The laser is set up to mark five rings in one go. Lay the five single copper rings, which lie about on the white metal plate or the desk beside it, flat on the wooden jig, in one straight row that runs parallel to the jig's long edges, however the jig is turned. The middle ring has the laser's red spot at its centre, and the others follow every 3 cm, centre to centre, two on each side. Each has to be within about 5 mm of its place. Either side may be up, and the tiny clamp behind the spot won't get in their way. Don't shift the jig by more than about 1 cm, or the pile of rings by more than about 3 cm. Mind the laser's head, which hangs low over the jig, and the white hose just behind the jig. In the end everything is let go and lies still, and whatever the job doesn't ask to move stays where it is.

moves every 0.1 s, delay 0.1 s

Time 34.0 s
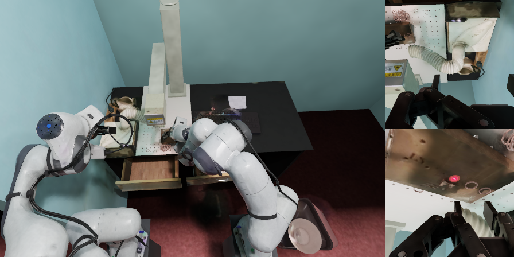C556 R463775427460575552421501438035e531654335 L406686369495585552400496497088e425649217

R538483506493484496500
R537485509493484496500
R530484511496486498500e590497531
R524487511497484498500e590508528
R512488510498486499500
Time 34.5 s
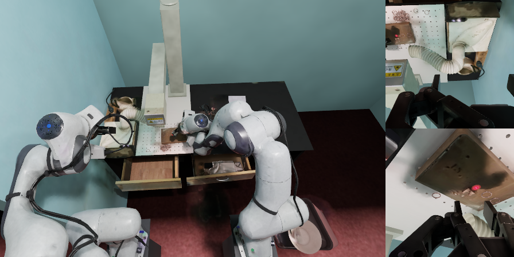C556 R478771427459583538433501426035e558648345 L406686369495585552400496497088e425649217

R511490509497484499500
R510493510496481498500
R512493512495478498500
R511491517495477499500
R509490521495478500500
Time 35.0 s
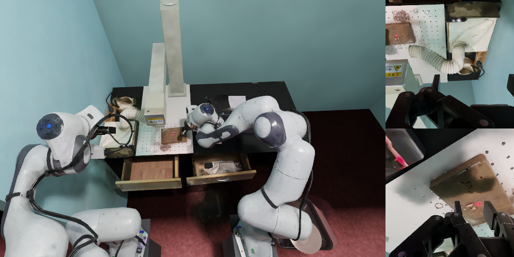C556 R488770426464590524452504412035e582650350 L406686369495585552400496497088e425649217

R505490522495478500500
R501490520495478500500
R499490518495478500500
R499490517496478500500
R500492517496478499500
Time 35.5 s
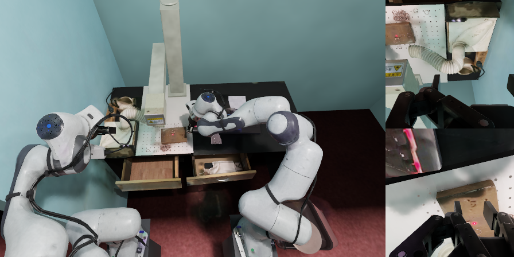C556 R495771428472595509481503402035e592657354 L406686369495585552400496497088e425649217

R501494516496478499500
R499502516497481500500
R496510515497484502500
R491518514498490504500
R489522514498494506500
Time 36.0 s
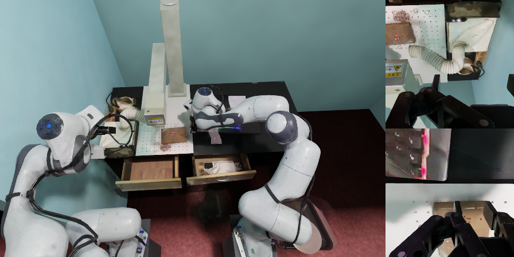C556 R500775429481598500506501400035e592661356 L406686369495585552400496497088e425649217

R488517515499497507500
R488514517500498507500
R488510519501499507500
R488506520502500507500
R488505519502500507500
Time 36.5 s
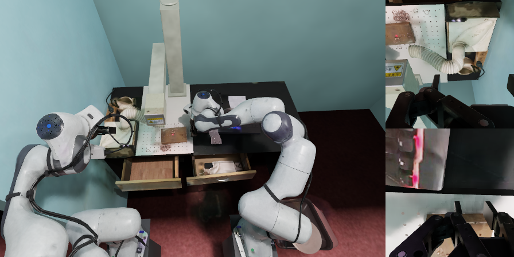C556 R501783428482598496510498400035e591666359 L406686369495585552400496497088e425649217

R488504519502500507500
R488503519502500507500
R487503519502500508500
R487503519501500508500
R487502518501500508500e499514506
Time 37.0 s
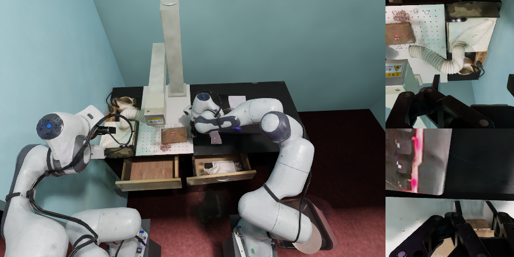C556 R501786428482598496510498401035e590668360 L406686369495585552400496497088e425649217

R488502519502500507500e499513506
R487500518502500507500
R487499517501500507500
R487497517501500507500
R488496517501500508500
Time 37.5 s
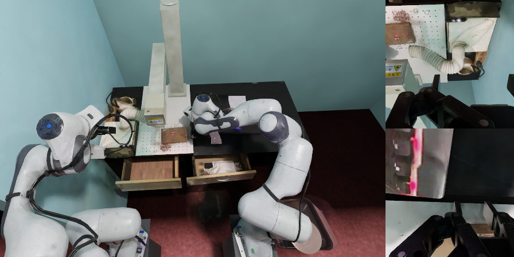C556 R501789428483598497510498401035e589669361 L406686369495585552400496497088e425649217

R488495517501500508500
R488495517501500508500
R488495517501500508500
R488495517501500508500
R489496514500501507500
R491497508499501505500
R493498502498501504500
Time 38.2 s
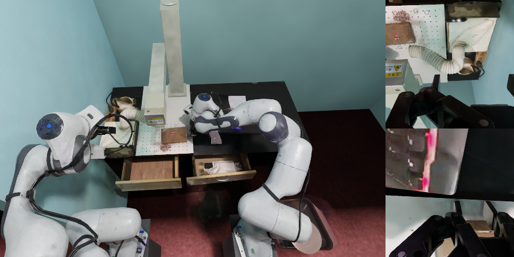C556 R499788433478598499510501401035e589671361 L406686369495585552400496497088e425649217

R496498499
R499497498
R501497497
R503498498
R503499497
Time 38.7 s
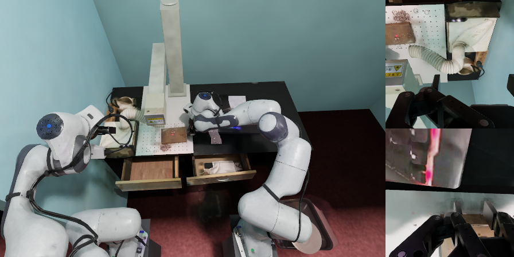C556 R497788433475597497509500400035e590672362 L406686369495585552400496497088e425649217

R504500497
R503500497
R503500497
R502500496
R502499497
R502499497
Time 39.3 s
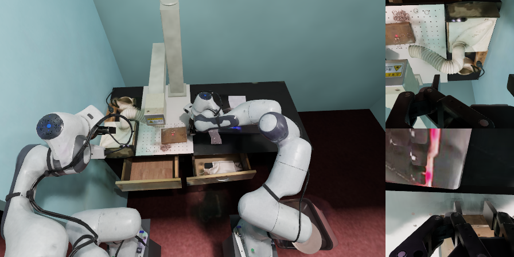C556 R497788433475597497509499400035e590672362 L406686369495585552400496497088e425649217

R502498499
R502498499
R502498500
R502498500
R502498500
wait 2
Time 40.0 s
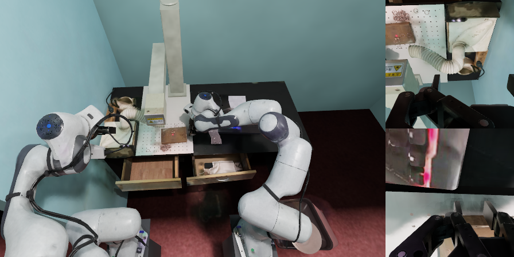C556 R497788432476597497510499400035e590672362 L406686369495585552400496497088e425649217

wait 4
R497501500
R495501500
R492501500
R490500500
R487500500
R486500500
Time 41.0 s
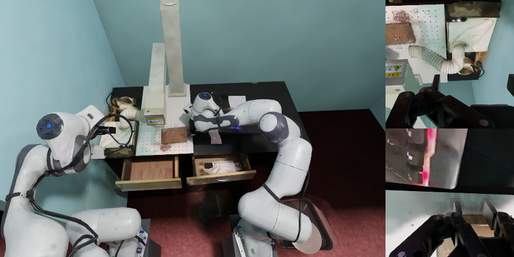C556 R497787432476597497510499401035e590671362 L406686369495585552400496497088e425649217

R485501500
R484501501
R483501501
R482501502501503500500
R481501502501504500500
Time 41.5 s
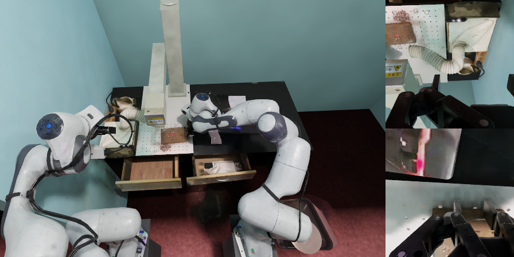C556 R493787430476597496512499401035e588671362 L406686369495585552400496497088e425649217

R479501503501504500500
R479501503501504500500
R479501504502504500500
R479501506502503500500
R481501507502503500500
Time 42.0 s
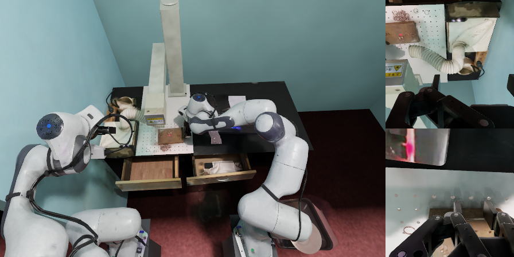C556 R489787427476597496510498401035e586671362 L406686369495585552400496497088e425649217

R484502508502503500500
R485502508502504500500
R486503508502504500500
R486503508502503500500
R486503508502503500500
